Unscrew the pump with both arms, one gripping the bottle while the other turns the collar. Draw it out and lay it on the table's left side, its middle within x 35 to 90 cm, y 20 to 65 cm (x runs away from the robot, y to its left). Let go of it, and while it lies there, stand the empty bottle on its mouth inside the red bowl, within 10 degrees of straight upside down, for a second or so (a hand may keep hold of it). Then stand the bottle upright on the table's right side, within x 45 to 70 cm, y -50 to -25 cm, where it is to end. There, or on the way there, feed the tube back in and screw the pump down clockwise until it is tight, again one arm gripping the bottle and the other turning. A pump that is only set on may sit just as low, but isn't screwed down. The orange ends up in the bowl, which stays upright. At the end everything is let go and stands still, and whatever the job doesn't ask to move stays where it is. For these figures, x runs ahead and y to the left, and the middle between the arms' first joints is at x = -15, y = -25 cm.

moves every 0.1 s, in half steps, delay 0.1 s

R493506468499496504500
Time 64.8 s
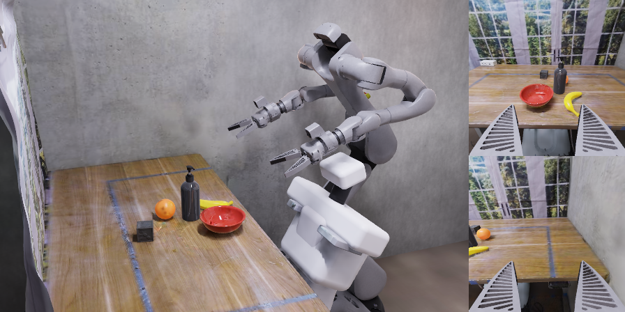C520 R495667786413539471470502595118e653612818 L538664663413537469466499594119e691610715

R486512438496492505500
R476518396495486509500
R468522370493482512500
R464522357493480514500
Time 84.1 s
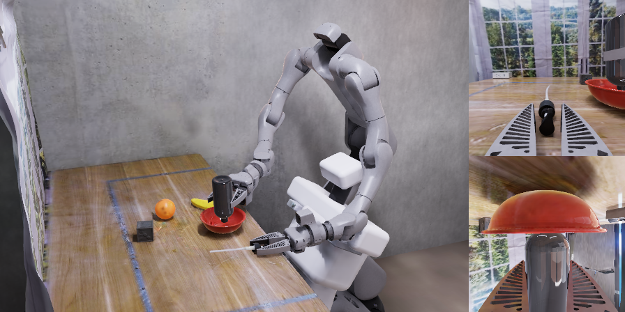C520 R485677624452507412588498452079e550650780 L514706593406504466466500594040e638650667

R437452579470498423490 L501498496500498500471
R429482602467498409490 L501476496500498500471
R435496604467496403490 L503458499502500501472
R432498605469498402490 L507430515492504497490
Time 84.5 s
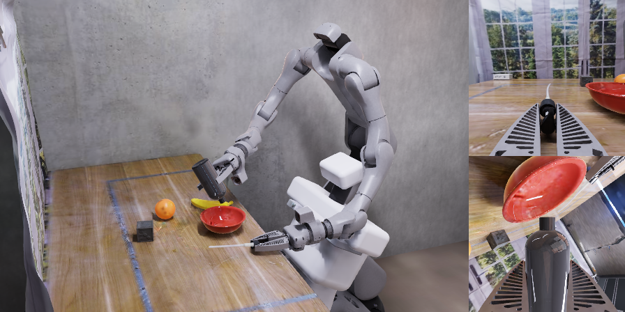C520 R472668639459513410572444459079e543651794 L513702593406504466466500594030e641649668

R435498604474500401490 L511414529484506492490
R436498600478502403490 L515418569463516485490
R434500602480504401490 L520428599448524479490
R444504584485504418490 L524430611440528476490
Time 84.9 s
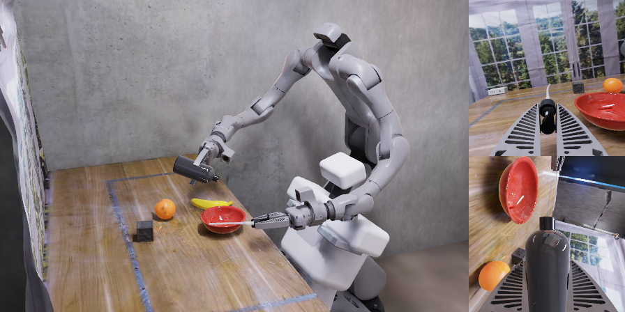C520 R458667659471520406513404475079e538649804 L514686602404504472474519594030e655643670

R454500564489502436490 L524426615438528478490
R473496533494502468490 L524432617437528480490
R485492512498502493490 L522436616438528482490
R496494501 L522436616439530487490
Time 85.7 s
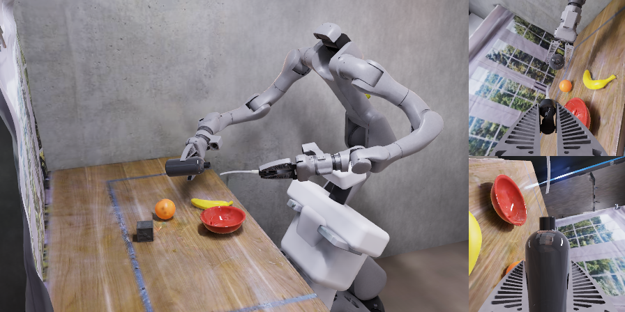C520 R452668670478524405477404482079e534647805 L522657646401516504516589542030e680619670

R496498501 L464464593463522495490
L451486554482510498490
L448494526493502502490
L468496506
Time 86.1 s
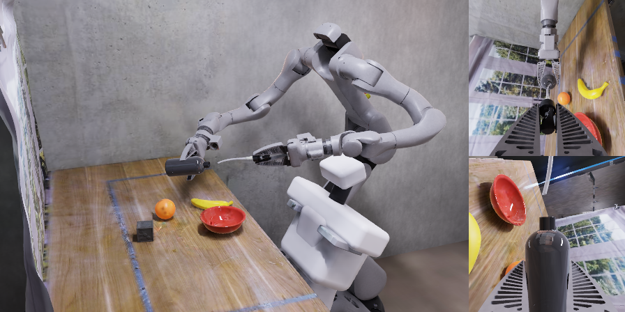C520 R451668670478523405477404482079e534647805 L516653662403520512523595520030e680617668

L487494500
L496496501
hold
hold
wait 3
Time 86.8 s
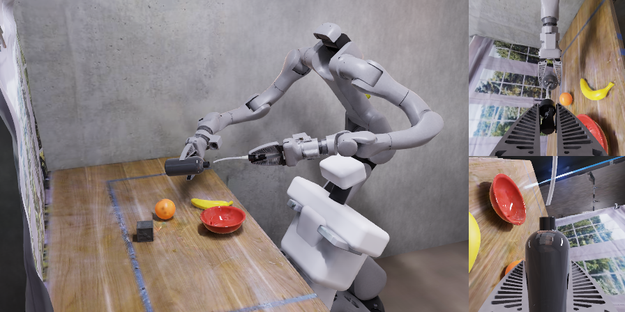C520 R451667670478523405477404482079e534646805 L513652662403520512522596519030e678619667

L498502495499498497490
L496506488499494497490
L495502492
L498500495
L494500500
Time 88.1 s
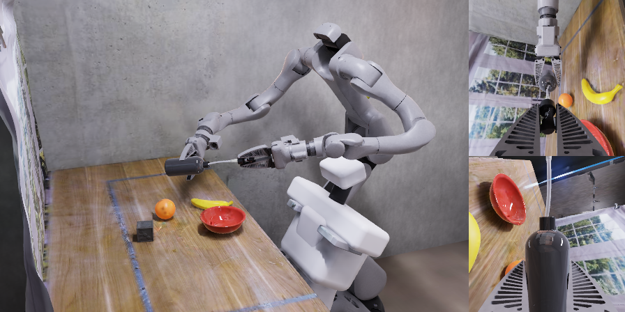C520 R451667670478523405477404482079e534646805 L502657664403521510523596519030e670627663

L447512504
L447508504
L447506504
L454504503
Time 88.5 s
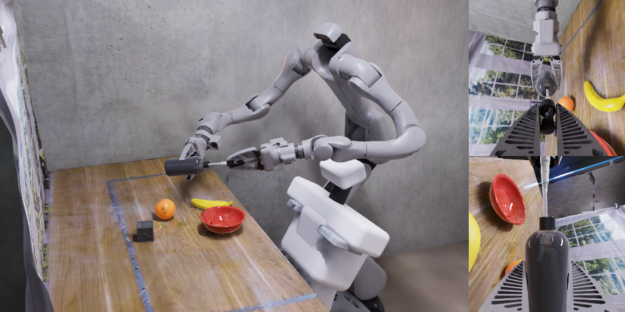C520 R451667670478523405477404482079e534646805 L492660667403521510523596519030e661633660

L461502501
L477500498
L491498495
L499502496
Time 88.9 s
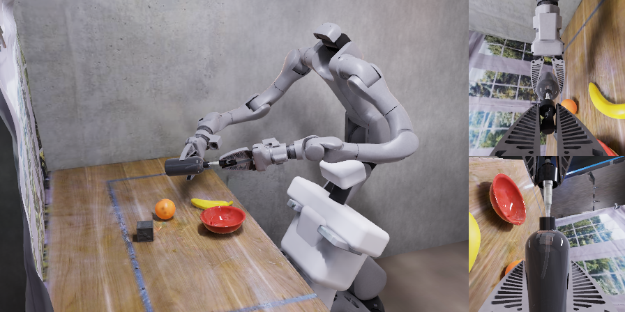C520 R451667670478523405477404482079e534646805 L486660668403521509522596519030e655636658

L501504496
L501504496
L501504496
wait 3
L491502501500500500505
L484504503
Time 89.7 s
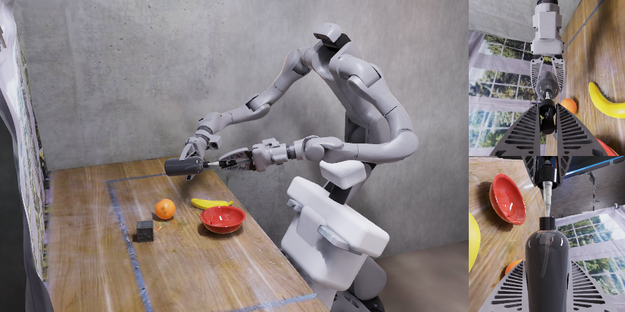C520 R451667670478523405477404482079e534646805 L486660668403521509522596519030e654636658

L476502506
L475502506
L473502505
L473502505
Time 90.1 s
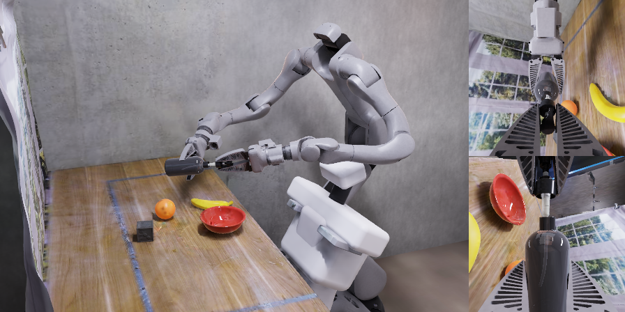C520 R451667670478523405477404482079e534646805 L482662669403521509523596519030e651638658

L470500506
L468500506
L468500506
L471500504
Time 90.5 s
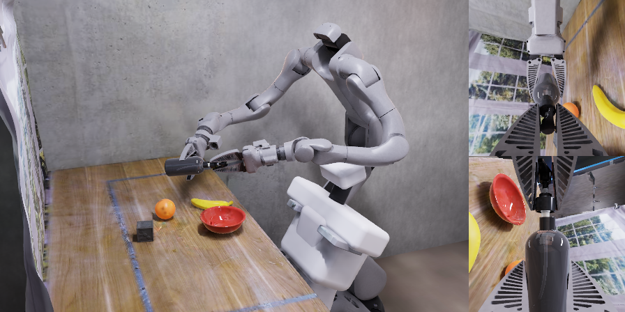C520 R451667670478523405477404482079e534646805 L476663670403521509523596519030e645641657

L473500505
L473502509499502502500
L480502508495504502500
L487500506490504505500
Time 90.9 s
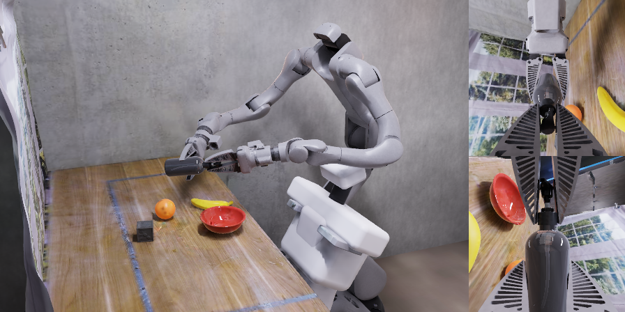C520 R451668670477524406477404482079e534646805 L471663671403520509522596518030e641642657

R507498498 L491500507478506507500
R510498497 L493500508471508509500
R510500495 L495500507467508509500
R512500496 L498500506463508508500
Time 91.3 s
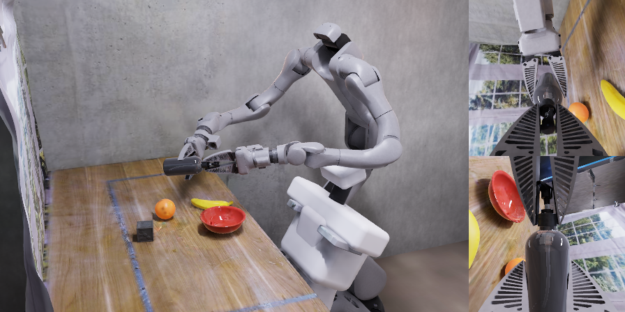C520 R449667671476524406477404482079e534646805 L470663671402517510517599501030e639641654

R512500496 L501500504463508508500
R510500495 L501500504464508511500
R510500497 L501502504464508511500
R508502496 L501502504463508508500
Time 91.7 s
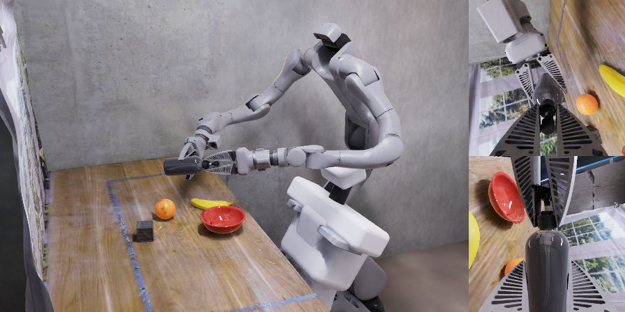C520 R450667670477523406477404482079e534646805 L470663671401512510509596475030e639638651

R505502498 L505502504468506507500
R505500498 L508502501472506507500
R505502498 L506502502484504503500
L503504503
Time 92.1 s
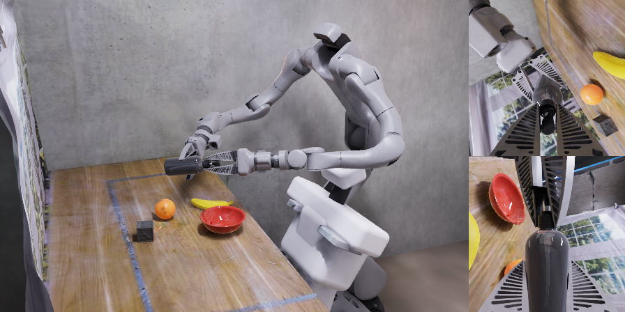C520 R451667670477523405477404482079e534646805 L471663671401509512503589454030e638636649

L501504503
L501502503
L501502503
L501502503
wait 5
L499500502485502505500
L499500502471506509500
L499500502457510512500
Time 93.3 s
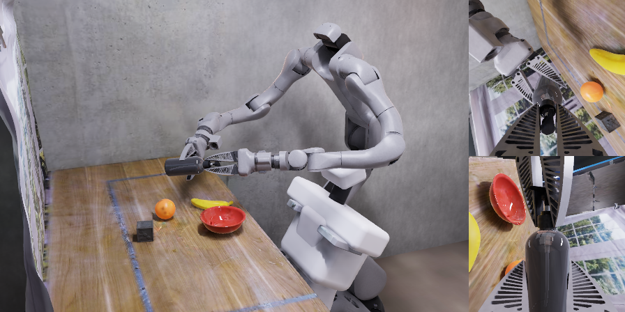C520 R451668670477523405477404482079e534646805 L471663671401509512501585447030e638635648

L499498502450510514500
L499498502448510515500
L497498501446512515500
L498500499446512515500
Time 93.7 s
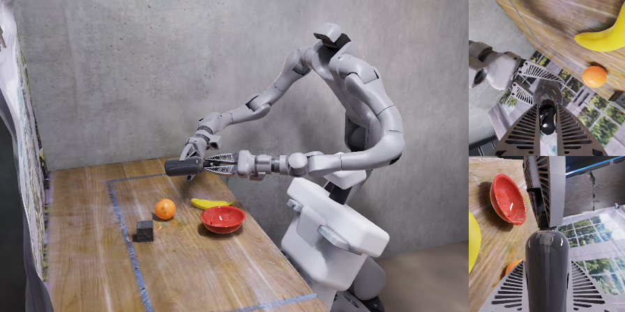C520 R451668670478524405477404482079e534646805 L471663672401504517489561421030e636633645

L498500499446510515500
L498498499446510515500
L498498499446512515500
L498500499453510513500
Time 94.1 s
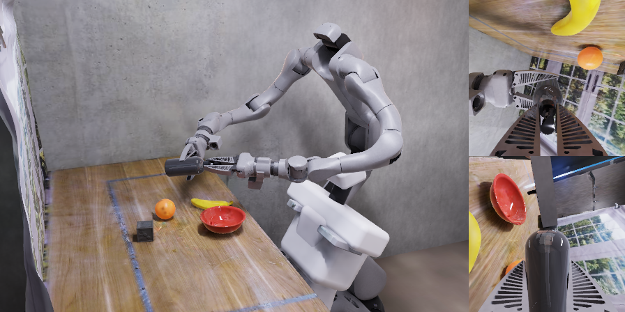C520 R451668670477524405477404482079e534646805 L471663672403502523478525406030e633630642

L498500499460508511500
L498498499478504507500
L499496497493502502500
hold
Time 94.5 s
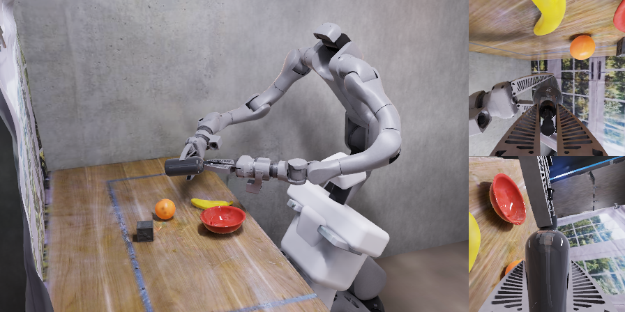C520 R451668670477523405477404482079e534646805 L471663672404501527473503404030e632629641

hold
hold
hold
hold
R497500501 L498498499500500500540
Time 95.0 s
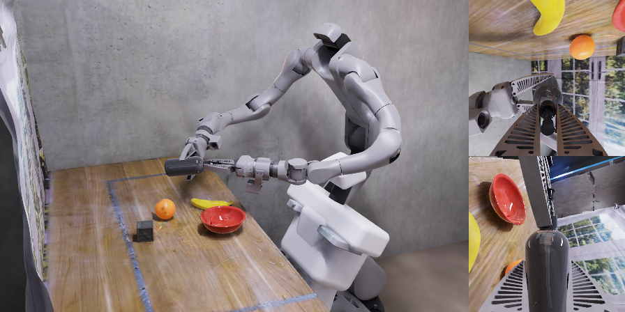C520 R451667670477523405477404482079e534646805 L471663672404502527473503404030e632629641

L498498499500500500540
R476504506 L498498499500500500540
R457508512 L500500500500500500540
R444516533488514479490 L500500500500500500532
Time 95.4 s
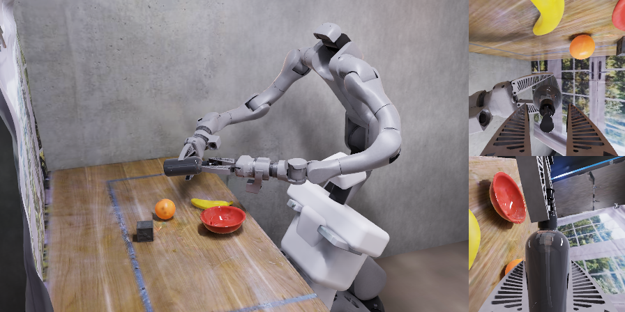C520 R449668671478523405477404482079e533646805 L471663672404502527473503404083e631629641

R438522554476526460490 L500500500500500500515
R456538574465540437490 L495506496524494492500
R482546581458548423490 L490514492548488483500
R505556580451548417490 L486528493576480472500
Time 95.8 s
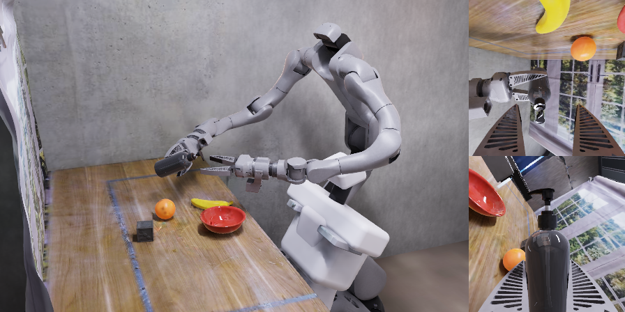C520 R437668682464513408447416509079e539649804 L470663671403502525476515404105e632630641

R509560580446546419490 L482536491595476466500
R508558579439542423490 L482540498604474465500
R505556580433542425490 L482540496603472467500
R505566561448532443490 L482536498604468472500
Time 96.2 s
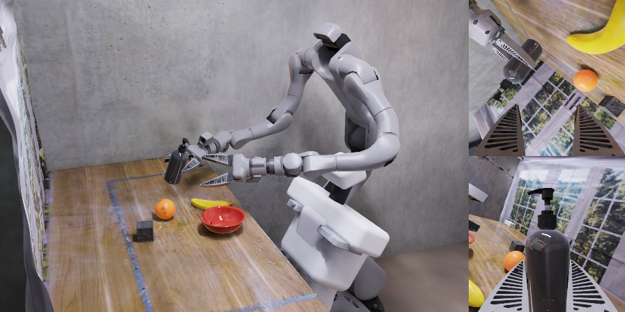C520 R435675699440503420424468556078e562658803 L466669667401513511502575434105e633636647

R509578539464522459490 L481534495604464476500
R505566521482512479490 L477530494604460482500
R504550508496504494490 L475526487602454483500
R501530504 L476526485603450486500
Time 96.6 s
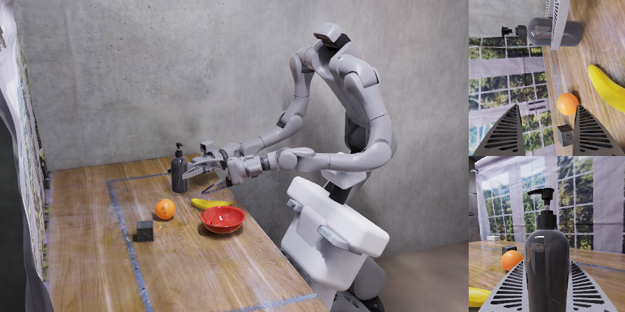C520 R436687706430501428428500570078e572659797 L462676666403526499526596504105e630648662

R498516499 L476524485604448489500
R501510498 L476528485605444493500
R501508498 L475526487601442496500
R503510499 L476528491601438498500
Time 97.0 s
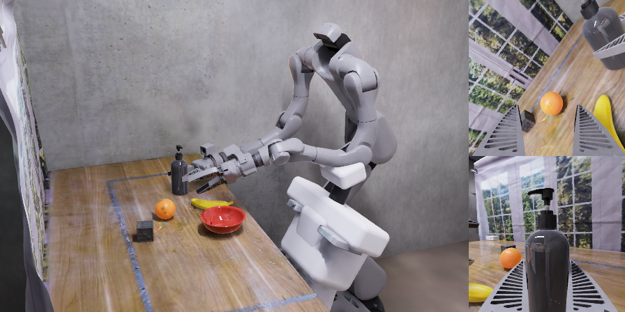C520 R436689707430500429429500570078e571659796 L458682661408538487516565574105e619658684

R503510499 L477530494601438498500
R503508499 L480526501583450500500e413488575
R503508499 L481520506566460500500e432484541
R503508499 L491514501533480497500
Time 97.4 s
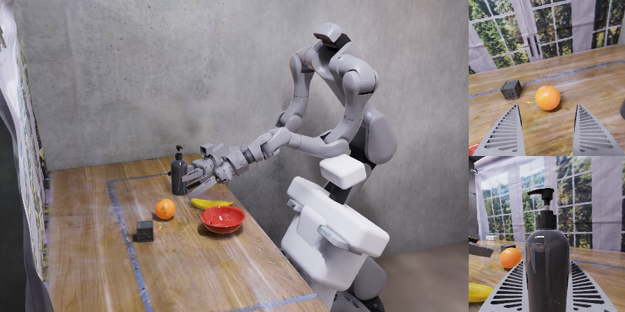C520 R436689707430500429429500570078e571659796 L454687659415548479481509598105e604659704

R503508499 L495506507511494498500
R500508500 L500504506
R500508500 L500506506
R502506501 L500506506
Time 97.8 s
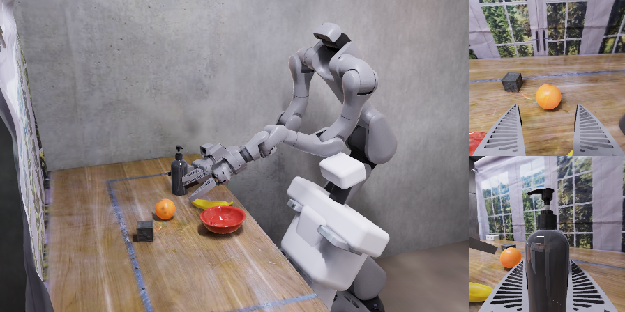C520 R436689706430500428428500570078e571659796 L453687658417551479476500597105e599658705

R502506501 L500506506
R502508501 L501504504
R502508501 L501502503
R502506501
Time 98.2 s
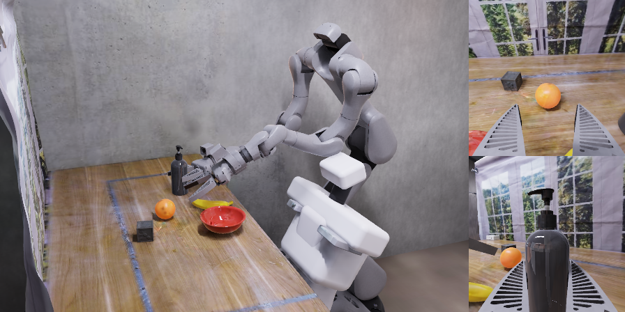C520 R436689706430500428428500570078e571659796 L453688659417551479475500597105e599658705

R502506501
R502506501
R502506501
R502506501
R502506501501500498540 L480514497
R502506501501500498540 L458526491
R514502514501500498536 L428536481e457492448
R526488528497500501510 L409542476e444484431
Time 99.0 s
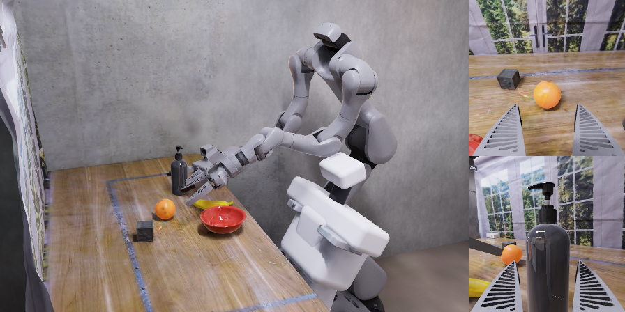C520 R437691707430502428428500570113e572659797 L448693659417552480476499597105e596657703

R542488549 L419540466
R555484560 L430528470
R568470571 L447514481
R577458576 L462508486e478486456
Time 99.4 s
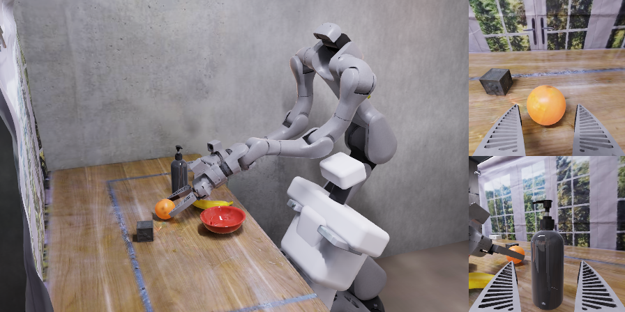C520 R445688716430501428428500570118e582660804 L434701655417552480476500597105e586654694

R565460566 L481500489e493492459
R554468549 L496498482
R529480525 L498496489
R512492509 L497496497
